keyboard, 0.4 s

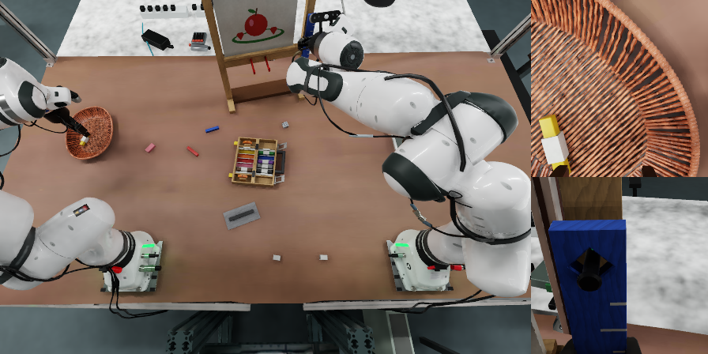R 155 628 804, -18 50 85, 98 -1 21, 31. L -787 822 526, -5 100 2, 89 6 -46, 49. Camera 928, -1 93 36, 100 1 0

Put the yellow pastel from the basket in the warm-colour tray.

R> x31 L> a34 f1 s2 q3 x1
